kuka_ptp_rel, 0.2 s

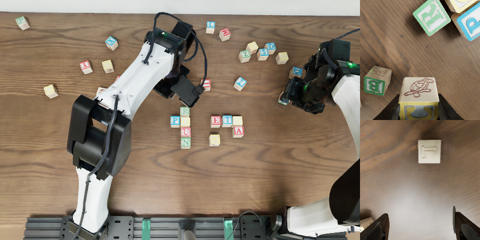R joints -12 99 74 -54 -4 12, 355 -311 112, 20 2 -98, -38 -92 -10, 55. L joints -27 126 110 -69 0 100, 399 48 91, 6 -3 -100, -80 60 -7, 29. Camera 62 34 787, 32 -2 -95, 0 -100 2

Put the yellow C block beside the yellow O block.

R: PTP_REL {A1 -0.92, A2 5.81, A3 7.12, A4 -1.84, A5 0.31, A6 7.36}
R: GRIP(54.0)
L: PTP_REL {A1 -1.85, A2 -0.93, A3 0.65, A4 -1.59, A5 0.00, A6 -6.52}
L: GRIP(13.6)
